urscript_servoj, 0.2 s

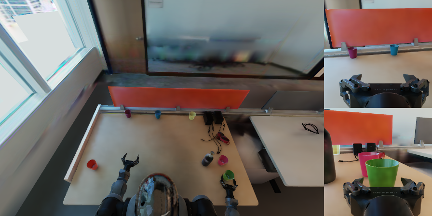R joints -105 71 65 78 36 24 -27, 291 -615 42, 96 -26 -13, -26 -97 1, 93. L joints 109 -72 -34 -130 -16 14 -2, 421 225 176, 95 -13 -27, -14 -99 -2, 102. Camera -58 -3 1307, 67 -1 -74, 1 -100 3
servoj([-1.8347, 1.2323, 1.1312, 1.3694, 0.6215, 0.4185, -0.4791]) # right
rq_move(22) # right
servoj([1.9084, -1.2576, -0.6004, -2.2648, -0.2754, 0.2517, -0.0426]) # left
rq_move(0) # left

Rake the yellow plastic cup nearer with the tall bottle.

servoj([-1.8693, 1.2489, 1.1439, 1.4001, 0.6308, 0.4236, -0.4843]) # right
rq_move(20) # right
